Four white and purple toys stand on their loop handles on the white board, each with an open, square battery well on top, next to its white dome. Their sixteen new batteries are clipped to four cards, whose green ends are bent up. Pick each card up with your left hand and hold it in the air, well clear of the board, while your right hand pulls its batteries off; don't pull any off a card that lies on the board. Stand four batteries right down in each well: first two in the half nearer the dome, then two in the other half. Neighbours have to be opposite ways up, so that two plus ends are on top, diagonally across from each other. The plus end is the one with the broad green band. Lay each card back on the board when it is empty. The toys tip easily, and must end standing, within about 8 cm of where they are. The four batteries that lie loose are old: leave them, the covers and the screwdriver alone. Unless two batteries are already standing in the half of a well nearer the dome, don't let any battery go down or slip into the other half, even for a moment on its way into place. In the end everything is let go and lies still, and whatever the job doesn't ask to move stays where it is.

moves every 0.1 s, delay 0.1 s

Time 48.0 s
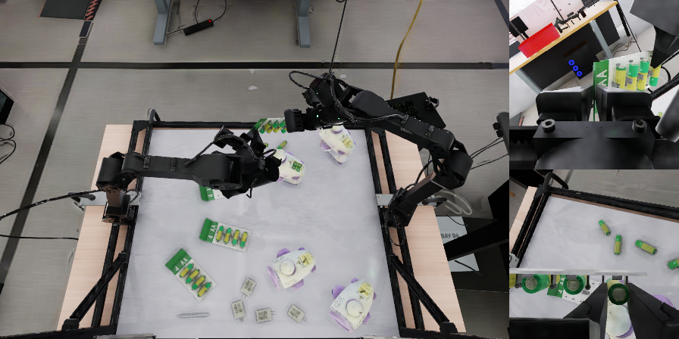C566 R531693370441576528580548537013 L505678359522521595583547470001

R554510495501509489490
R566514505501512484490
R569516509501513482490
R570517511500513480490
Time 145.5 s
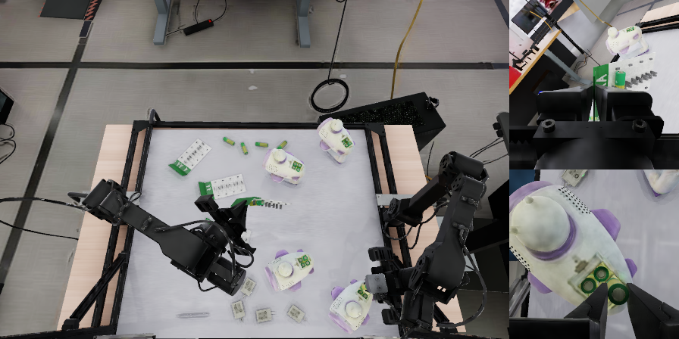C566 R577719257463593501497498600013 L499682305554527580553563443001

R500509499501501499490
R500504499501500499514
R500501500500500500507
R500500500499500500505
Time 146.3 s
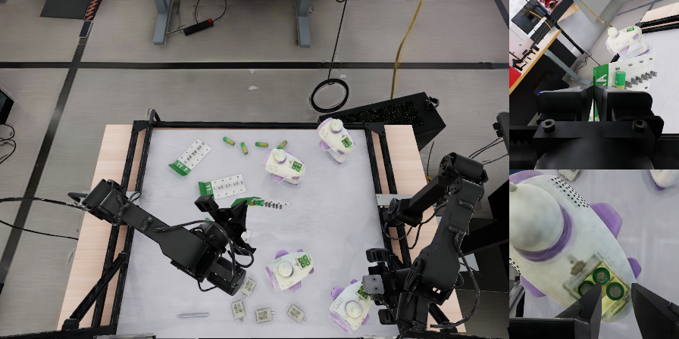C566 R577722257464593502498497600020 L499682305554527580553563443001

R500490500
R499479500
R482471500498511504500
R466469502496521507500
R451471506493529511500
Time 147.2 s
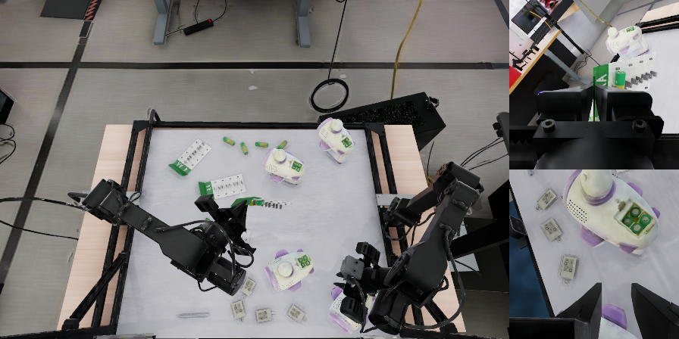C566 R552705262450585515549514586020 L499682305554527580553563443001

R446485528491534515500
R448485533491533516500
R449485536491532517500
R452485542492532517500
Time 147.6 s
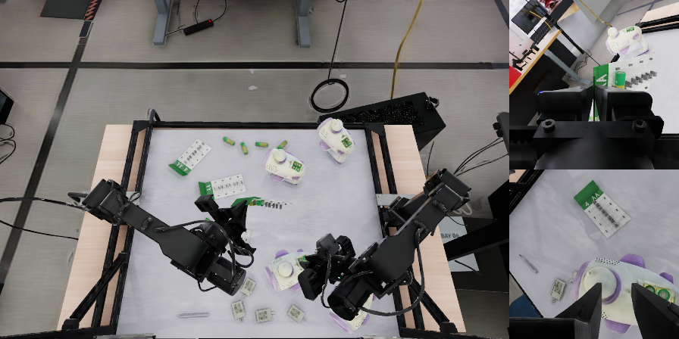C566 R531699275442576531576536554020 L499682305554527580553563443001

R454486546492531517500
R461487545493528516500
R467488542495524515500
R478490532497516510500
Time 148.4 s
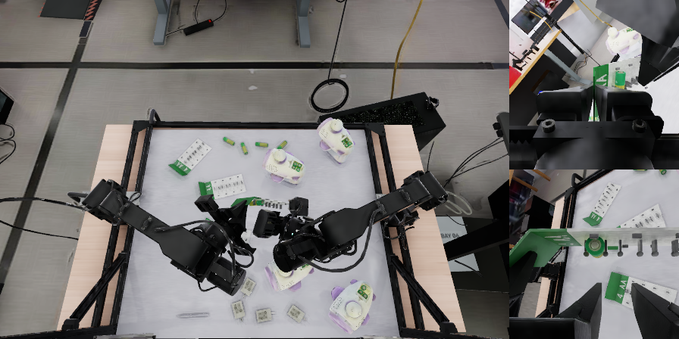C566 R510692300443562554576565506020 L499682305554527580553563443001

hold
hold
R496497504
R492494506
R491493511
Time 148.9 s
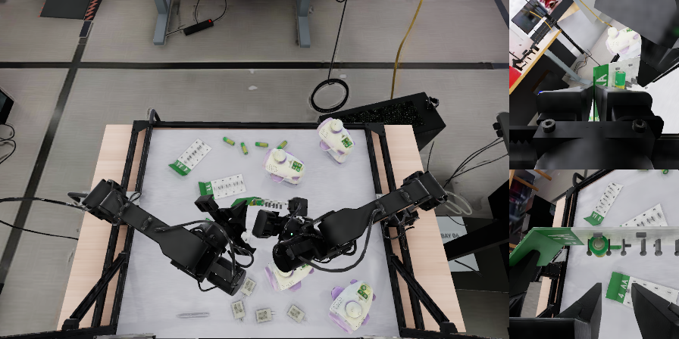C566 R509691301443562554576565506020 L499682305554527580553563443001

R494493514
R497496513
R499497511
R501498508
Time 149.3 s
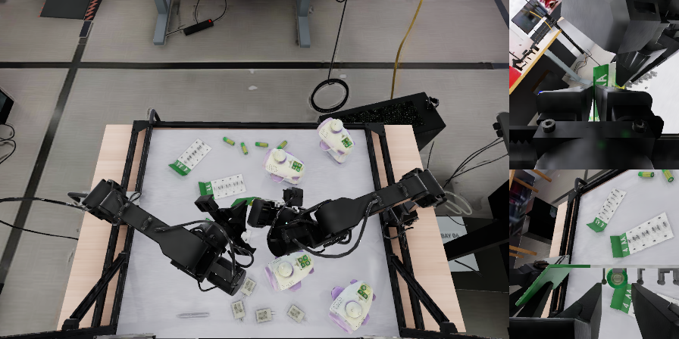C566 R507689306444562554576564506020 L499682305554527580553563443001

R500498506
R500498503499500500481
R500500501500500500481
R500499500500500500489
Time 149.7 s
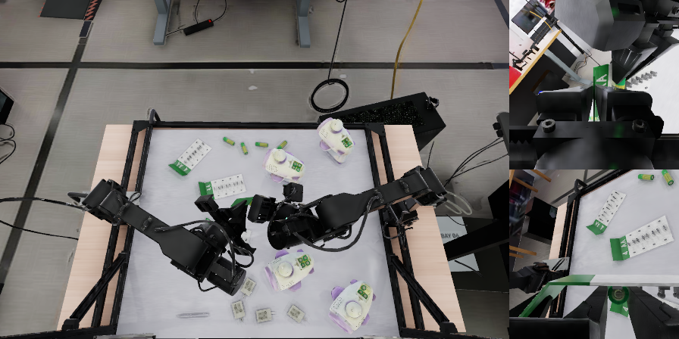C566 R507689308443562554576564506013 L499682305554527580553563443001

R500500500500500500489
R500499500500500500489
R500501497
R499501495
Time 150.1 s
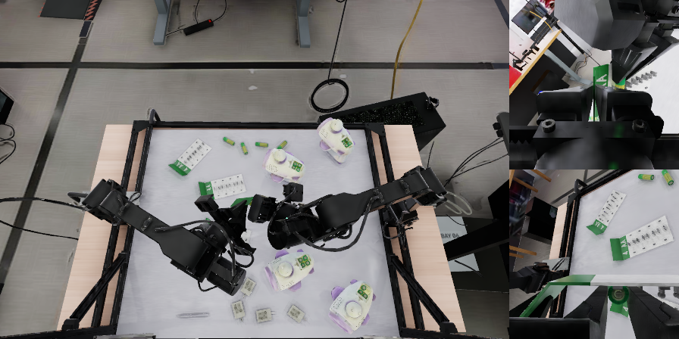C566 R507689308443562554576564506013 L499682305554526580553563443001

R502498485500499499490
R504495476500497498490
R516493460502488493490 L490507502493500500499
R527494451504480489490 L481514503486500499499
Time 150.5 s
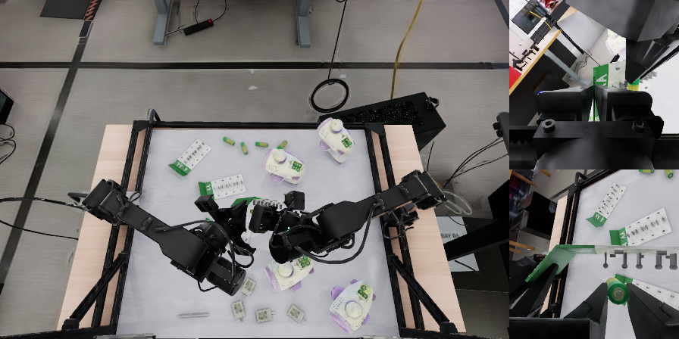C566 R508688302443563553577563507013 L499682305554526580553563443001

R537499445506473485490 L472527502476500498499
R542501445506471485490 L469537500470500498499
R548506449507469484490 L465547495463499499499
R552509452508469484490 L463552491460499500499
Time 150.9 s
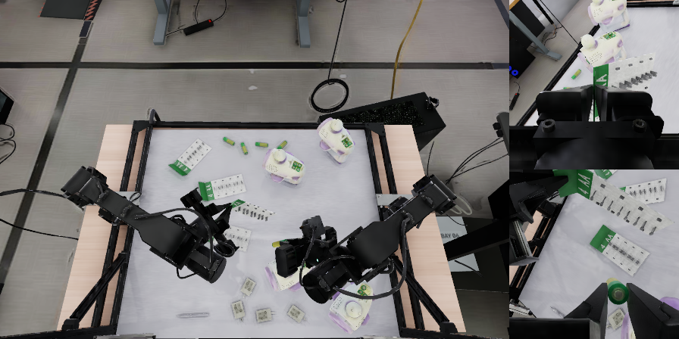C566 R523687279441572535579544542013 L487694306554552566555538426001

R556511458508468485490 L461554485459498500499
R559512462508467485490 L460554480459499501499
R561515468509466486490 L460553475460500502499
R563518473510466486490 L460553472460500503499
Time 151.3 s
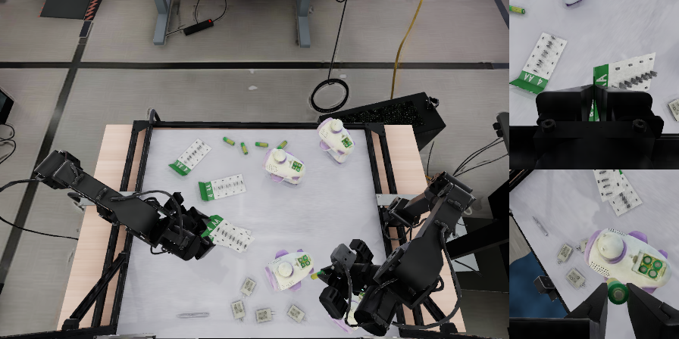C566 R545691262446582517558522578013 L470715300551581530558493419001

R564522480510466487490 L459551470461500504499
R564525485509466487490 L458550469462501504499
R556532493508470489490 L460548471466503505499
R549536497507474491490 L462546474470504505499
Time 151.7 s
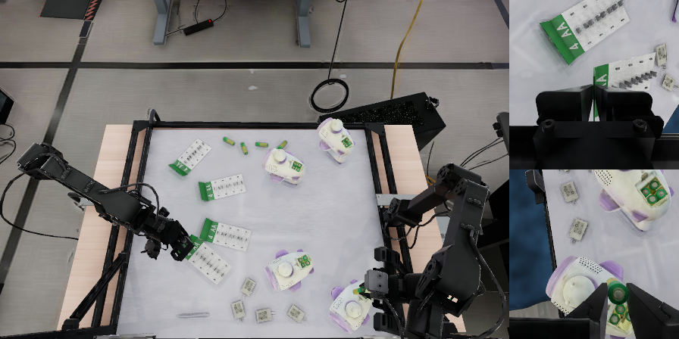C566 R569700254457590505518503598013 L454735289546587484559456432001

R530532501505484494490 L473540483480503503499
R516526502503491497490 L483537492489502502499
R505513502 L494526497496501501499
R502504500 L498518499
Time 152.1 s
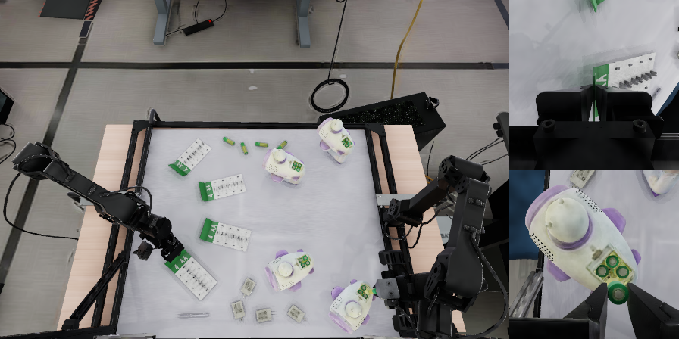C566 R580712254463593502498497600013 L444750283542582462560443444001

L500509500
L499505501
L498502500
L498502501
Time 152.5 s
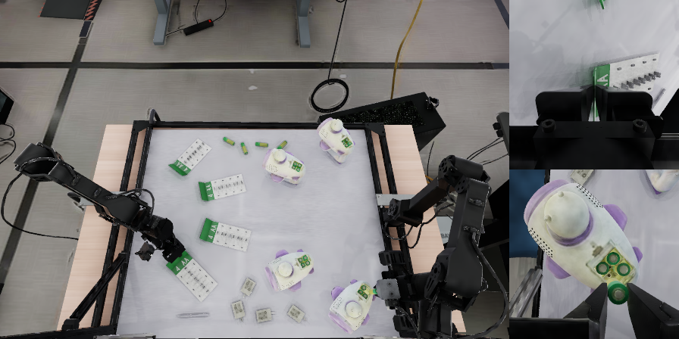C566 R581712254463593502497497600013 L444753283542582461559442444002

L498502501
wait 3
R499502501
R499504501500501499490
R499504501
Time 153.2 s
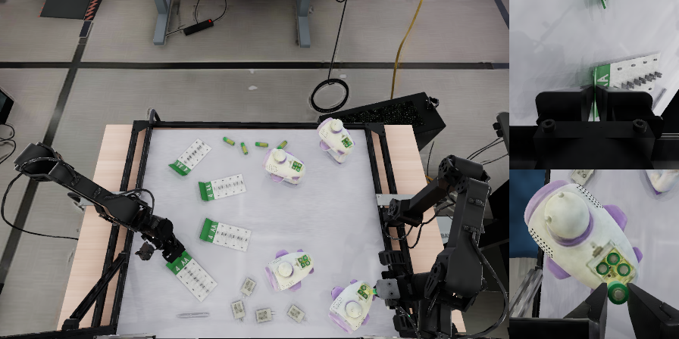C566 R581712254463593502497497600013 L444753283542582461560442444002

R500504500
R500505500
R500504500
R500504500
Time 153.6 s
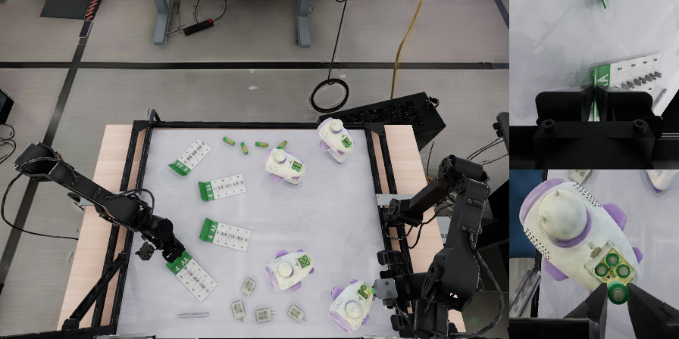C566 R580714254464593502498497600013 L444753283542582461560442444002

R500505500
R500504500
R499504500
R499504500
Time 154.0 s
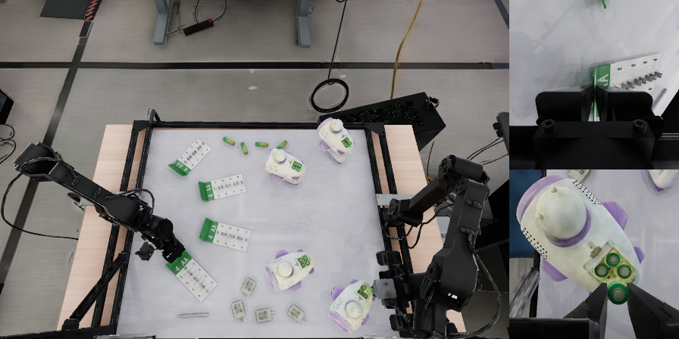C566 R580715254464593502498497600013 L444753283542582461560443444002

R499504500
R500504500
R500505500
R500504500
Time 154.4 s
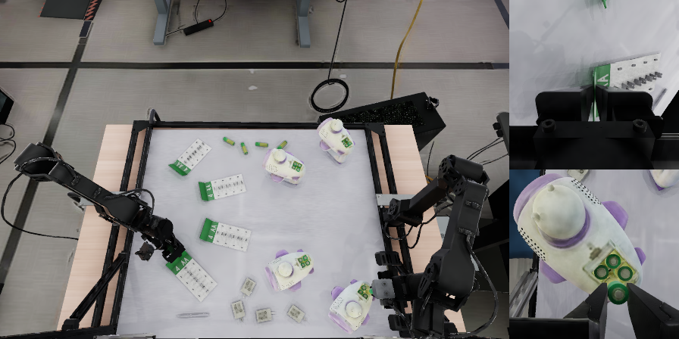C566 R580716254464593502498497600013 L444753283542582461560443444002

R500502500
hold
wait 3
R500508500500499499490 L500500500500500500514
R500516500 L500500500500500500512
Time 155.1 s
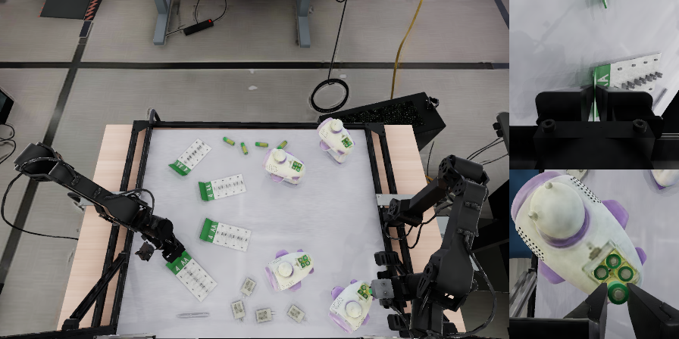C566 R580718254464593502498497600013 L444753283542582461560443444003

R500515499 L500500500500500500509
R500509499 L502499499
R499504500499500500514 L495489505
R500502500500500500507 L489481511
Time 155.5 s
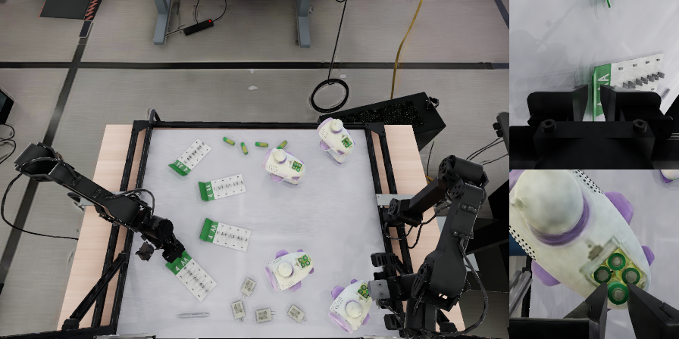C566 R580723254465594502497497600014 L443753283542582461560443444012

R501492500500500500505 L487465512500500500519
R501483500 L489451509500500500519
R504473501 L493454506499500499512
R508467501 L494467505
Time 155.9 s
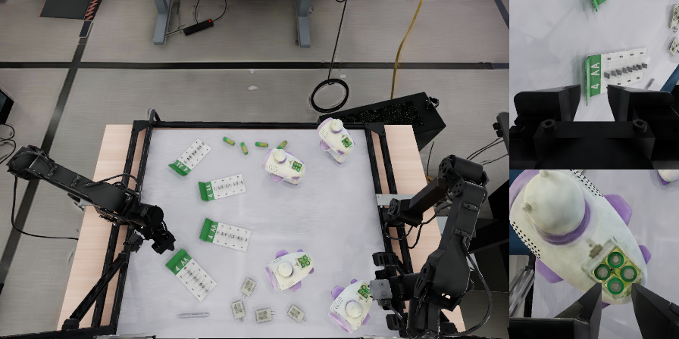C566 R580719254465594502497497600020 L439739287541583461560444444030

R510471501 L498483502
R509480502 L499494500
R505490500
R502496501
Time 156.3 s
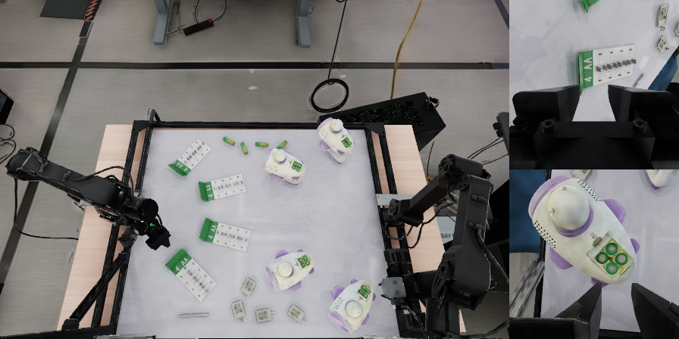C566 R583709254465594502497497600020 L438732288542582461560443444031

hold
hold
hold
hold
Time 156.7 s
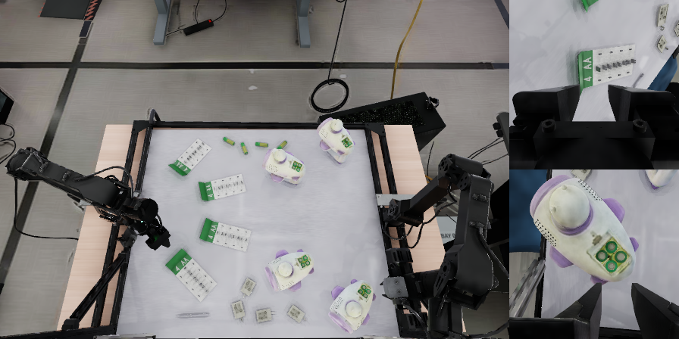C566 R584708255465594502497497600020 L438732288542582461560443444031

hold
hold
hold
hold
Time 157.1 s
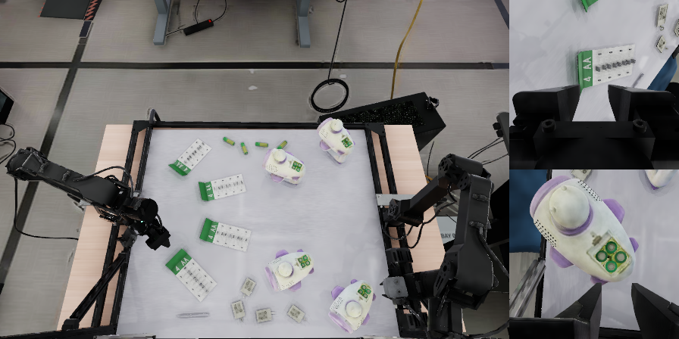C566 R584708255465594502497497600020 L438732288542582461560443444031

hold
hold
hold
hold
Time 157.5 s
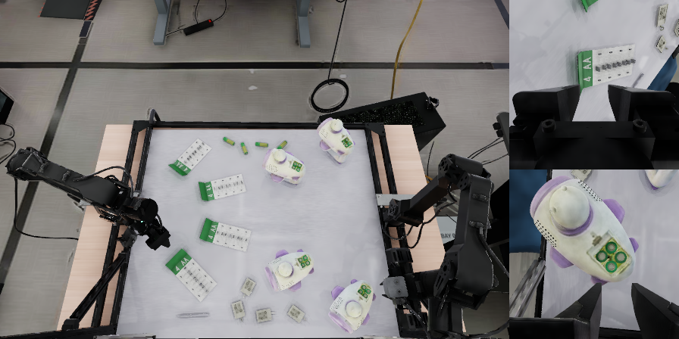C566 R584708255465594502497497600020 L438732288542582461560443444031

done
